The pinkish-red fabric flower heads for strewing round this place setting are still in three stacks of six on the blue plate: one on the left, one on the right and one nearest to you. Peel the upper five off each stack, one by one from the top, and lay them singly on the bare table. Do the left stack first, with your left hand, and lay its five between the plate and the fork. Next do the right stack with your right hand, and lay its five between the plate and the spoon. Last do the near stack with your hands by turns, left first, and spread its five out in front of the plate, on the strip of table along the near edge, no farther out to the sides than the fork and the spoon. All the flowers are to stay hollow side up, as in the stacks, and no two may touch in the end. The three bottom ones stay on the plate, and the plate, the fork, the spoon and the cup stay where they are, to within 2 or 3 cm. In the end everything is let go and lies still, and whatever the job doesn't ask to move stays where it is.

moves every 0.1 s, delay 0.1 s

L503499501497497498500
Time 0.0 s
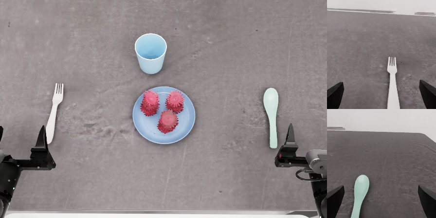C565 R581653314509524597600496492088 L430660313504528596600493498088

L507498502494494496500
L510491505493491494493
L513487508493489493493
L518487510493487492493
L521488511492486491500
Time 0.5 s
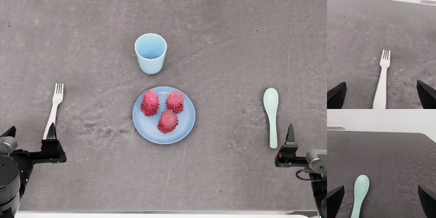C565 R581653314509524597600496492088 L437660314499541591599489506081

L522488511491486490495
L523490511489486490500
L523494509488485491495
L524496508487485492500
L523497508486485492494
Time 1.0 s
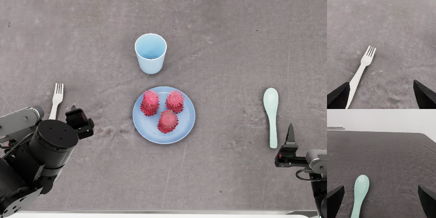C565 R581653314509524597600496492088 L452655320488560579593478530073

L523497508486485491500
L524499507485486491495
L524500506484486491500
L524501506484486492494
L523502506484485492500
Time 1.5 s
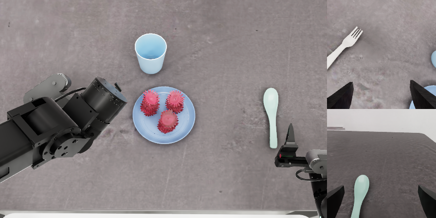C565 R581653314509524597600496492088 L466653326484579560580474555064

L523503506484486493495
L523503506484486493500
L523503505484486493500
L522504505484486493500
L521505505484487494500
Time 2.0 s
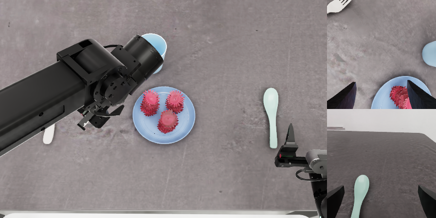C565 R581653314509524597600496492088 L478653331486591539564478574059

L520505504484488494500
L518506503484488494500
L517506502485488495500
L514506502485489496500
L511506500487491497500
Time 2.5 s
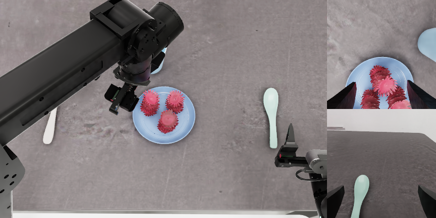C565 R581653314509524597600496492088 L491654335496599514545489589059

L504505498490494499500
L503505498491494499500
L503505500492494499500
L503506500492494499500
L503506499493496500500
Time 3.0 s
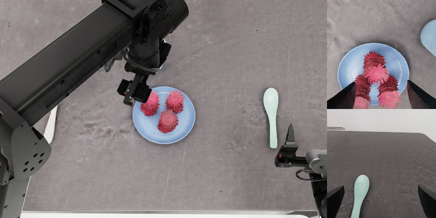C565 R581653314509524597600496492088 L496655337501600503535496593059

L503505498494497501500
L500505498495498502500
L499505498496498502500
L500505498497499502500
L498505498497499503500
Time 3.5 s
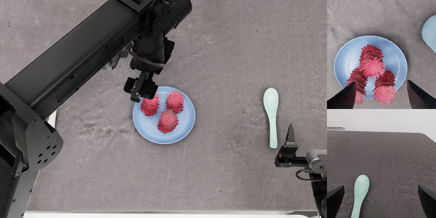C565 R581653314509524597600496492088 L498655338503600500533499595059

L497505497497500503500
L496504496498500503500
L496504496498500503500
L496504497498500503500
L496504498498500502500
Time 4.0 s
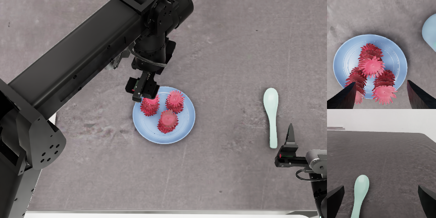C565 R581653314509524597600496492088 L498656337503600499533500595059

L496503498
L497502499
L498502499
L499501500
hold
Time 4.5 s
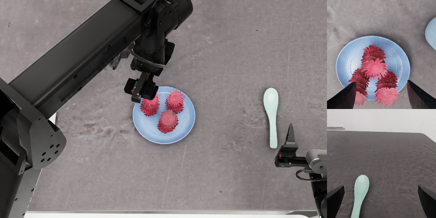C565 R581653314509524597600496492088 L498656337502600498533502595059

hold
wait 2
L500504498
L499507496
L500507497
L502503498
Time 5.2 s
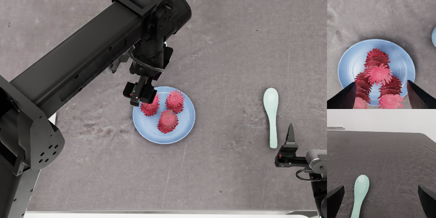C565 R581653314509524597600496492088 L497659336500600496532504595059

L502504497
L501504497
L501504498
L502501499
L502499499
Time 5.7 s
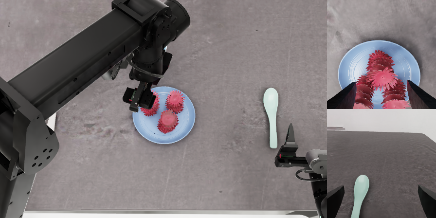C565 R581653314509524597600496492088 L497662334500600497533503594059

L501498500
L501498500
L501498500
L501498500
hold
hold
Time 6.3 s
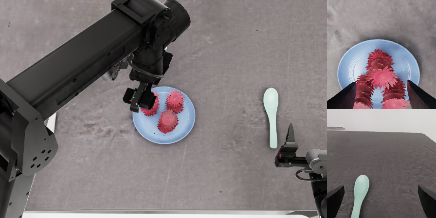C565 R581653314509524597600496492088 L497661334501600497533502594059

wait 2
L501505500
L501510500
L501513500
L501513501
L501508501501500500472
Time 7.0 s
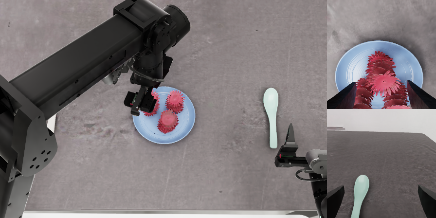C565 R581653314509524597600496492088 L497665334501600497533502594059

L501503501501500500472
L501500501500500500485
L500499500500500500492
L500500500500500500493
L500500500500500500493
L500494500
L500489500
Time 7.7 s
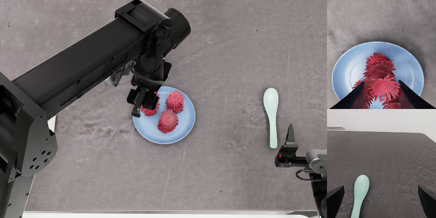C565 R581653314509524597600496492088 L497666334501600498533502594039

L500482500
L499478499
L499487498
L498498498
L499502499
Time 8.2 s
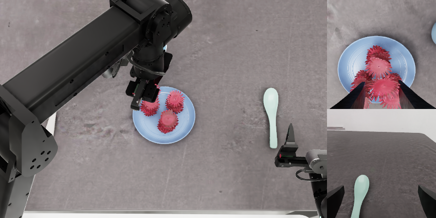C565 R581653314509524597600496492088 L497659334501600499533501594039

L500502499
hold
L500502500
hold
hold
hold
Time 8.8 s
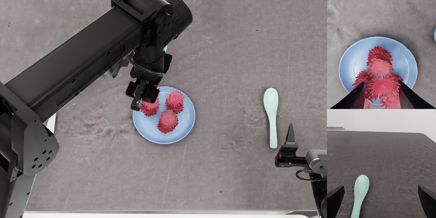C565 R581653314509524597600496492088 L497659334501600498533502594039

L489501501
L478502503
L468502506
L465501507
L465502507
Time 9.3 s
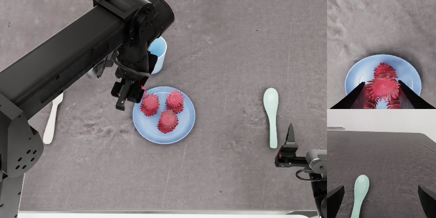C565 R581653314509524597600496492088 L486661335500600497531503595039

L466503507
L465503507
L465503506
L465505506
L466508506
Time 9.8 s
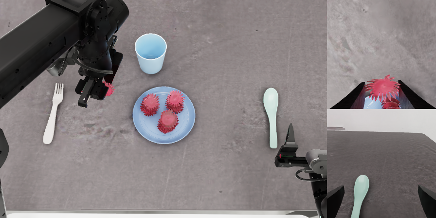C565 R581653314509524597600496492088 L468663337500600497531503595039

L467509506
L473516506
L480520505
L486521504
L493511504
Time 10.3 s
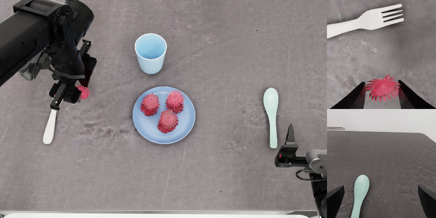C565 R581653314509524597600496492088 L455671338501600496531503595039

L498510504
L499512502501501499504
L498514501
L499512502501500499490
L500508502
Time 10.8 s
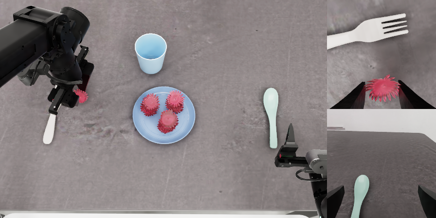C565 R581653314509524597600496492088 L454677339501600497532502595038

L500507502501501499504
L500508501
L501509501
L501507501
L501504501500500499514
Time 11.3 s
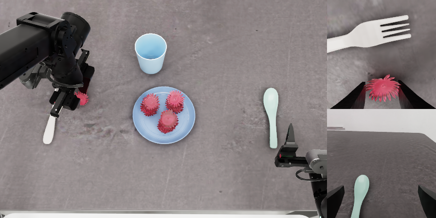C565 R581653314509524597600496492088 L454680339501600498532502595038

L501503500500500499511
L501502500500500499506
hold
hold
hold
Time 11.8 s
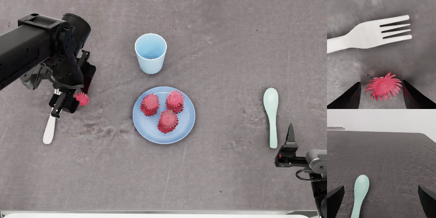C565 R581653314509524597600496492088 L454680339501600497532502595049

hold
L500489500
L500477500
L506459500
L513448498
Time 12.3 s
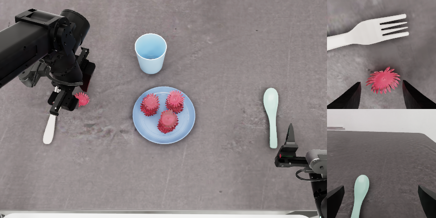C565 R581653314509524597600496492088 L454674340502600498532502595049

L524462494
L532481491
L536491491
L523495495
L523496496500499501506
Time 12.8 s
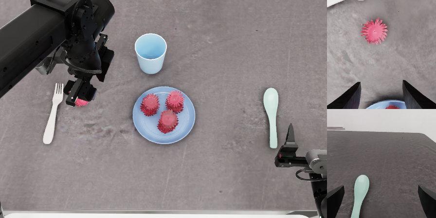C565 R581653314509524597600496492088 L468663338502600498534501594049

L529496496500499501506
L537496494
L524497495
L522498496
L525498497
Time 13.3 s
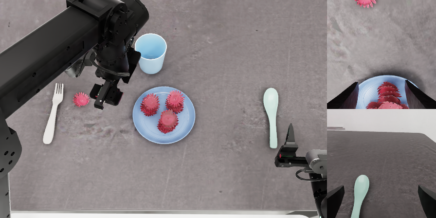C565 R581653314509524597600496492088 L481662337502600498533502594054

L527498495
L518498496
L513499498
L512500498
L512500497
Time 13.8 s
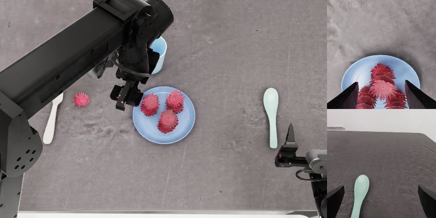C565 R581653314509524597600496492088 L491662336502600498533501594054

L510500497
L508500498
L505500499
L504501499
L505503499
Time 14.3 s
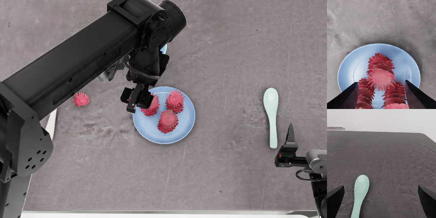C565 R581653314509524597600496492088 L496663334502600498533502594054

L505504499
L504503500
L503501501
hold
hold
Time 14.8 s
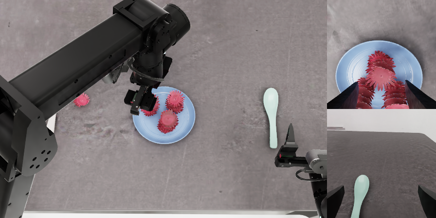C565 R581653314509524597600496492088 L497664334501600497533502594054

hold
hold
hold
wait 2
L500505499
L500511498
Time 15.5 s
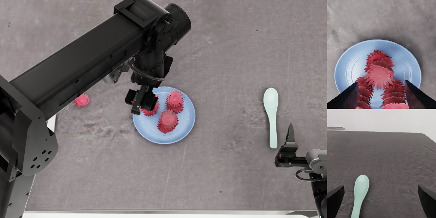C565 R581653314509524597600496492088 L497664334501600498533502594054

L501514498
L501513499
L500507500501500499477
L500502500500500500477
L500499500500500500488
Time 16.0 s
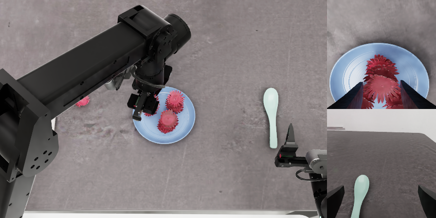C565 R581653314509524597600496492088 L497670334501600497533502594041

L500498500500500500493
L499499499500500500493
L499499499500500500493
L499494499
L499489499
L500480500
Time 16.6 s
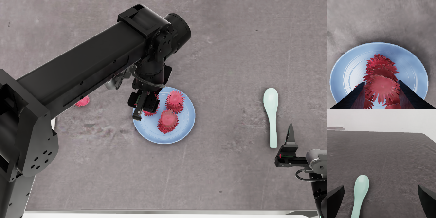C565 R581653314509524597600496492088 L497668334500600497533503594039

L500475500
L499484499
L498494498
hold
hold
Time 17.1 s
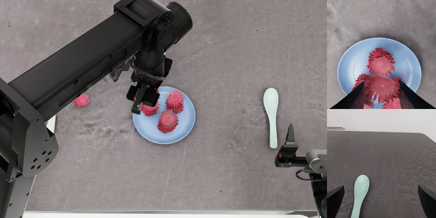C565 R581653314509524597600496492088 L497662334501600497533502594039

hold
L490501503
L480504506500502500490
L471508510501504500490
L468511511501506499504
L469511511501507499500
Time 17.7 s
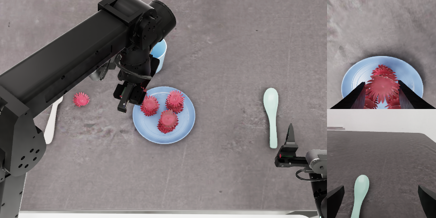C565 R581653314509524597600496492088 L489664335500600497534503594038

L474516510501508499500
L480519508501508499500
L484519507501507499500
L492510505501505498500
L497509503502505498500
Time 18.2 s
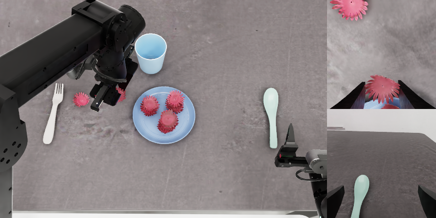C565 R581653314509524597600496492088 L477673339500600496543503590038

L499511502501505499500
L499512502501504499500
L499512502500503499500
L499510501
L499509501
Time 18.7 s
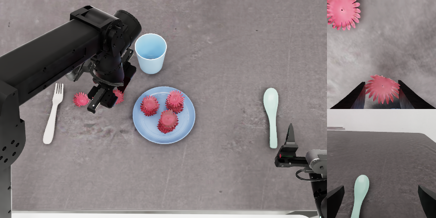C565 R581653314509524597600496492088 L476677339500600497547502588038

L500509500
L501510500
L501508500
L501506500500501499514
L501505500500501499514
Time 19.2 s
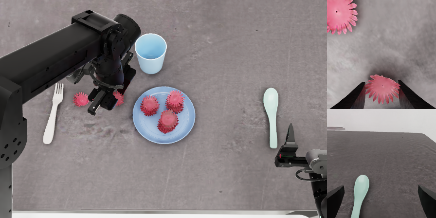C565 R581653314509524597600496492088 L476680339501600497547502588043

L501504500500501499508
L501503500
L500503500
L500503499
L500503499
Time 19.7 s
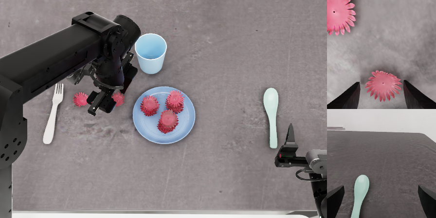C565 R581653314509524597600496492088 L476680339501600498548502588051

L501501500
hold
hold
L500489500
L500477500
L510463497500496500500
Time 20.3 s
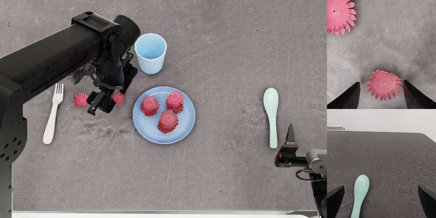C565 R581653314509524597600496492088 L476678339501600497548502588051

L520455493500494500500
L529467488500492501506
L529484487499492501506
L524494489498493501500
L514498494499494501500
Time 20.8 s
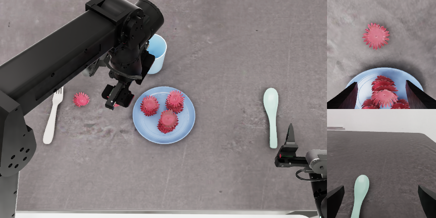C565 R581653314509524597600496492088 L489665336502600498541501591056

L511498495499495501500
L512499495500495501500
L512500495500496501500
L510500496500496501500
L508500497500497501500
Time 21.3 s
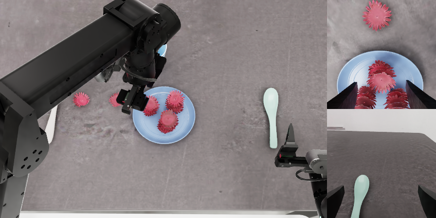C565 R581653314509524597600496492088 L495665334502600498536501593056

L504500498500497501500
L503501498
L504503499
L505505499
L504504499
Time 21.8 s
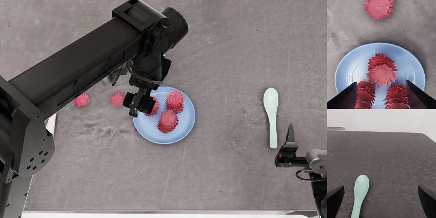C565 R581653314509524597600496492088 L497667334501600497534502594056

L502501500
hold
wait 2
L497506500
L495511501
L496513501
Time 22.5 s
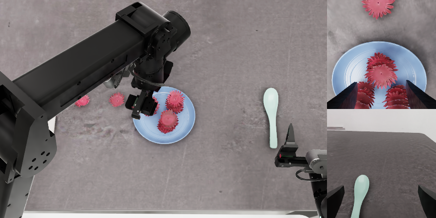C565 R581653314509524597600496492088 L497669333501600497533502594056

L498511502
L499506502501499500475
L500501502501499500475
L499499501500500500487
L499499501500500500493
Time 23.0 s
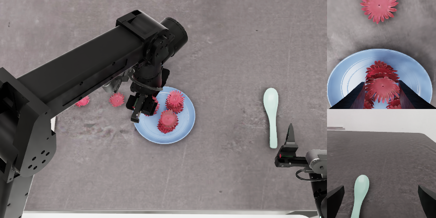C565 R581653314509524597600496492088 L496673334501600498533502594039

L499499500500500500493
L500499500500500500493
L500494500
L500488500
L499481500
L499477499
L499484498
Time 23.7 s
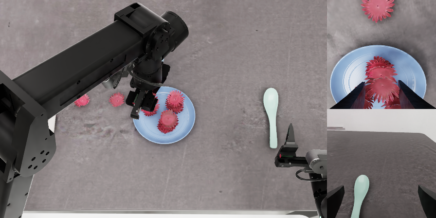C565 R581653314509524597600496492088 L497666334501600498533502595039

L498494498
L499498499
hold
hold
hold
